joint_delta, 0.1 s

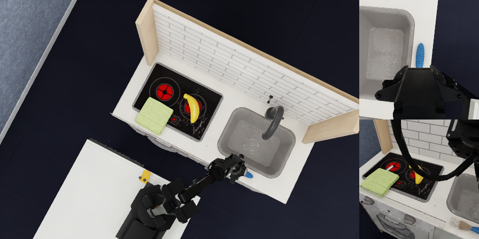R joints -28 15 34 -26 29 73, 257 -182 75, 8 -28 -96, -99 -16 -4, 41. Camera 147 0 1445, 11 6 -99, 50 -86 1

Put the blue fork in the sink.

R469546445585551414501
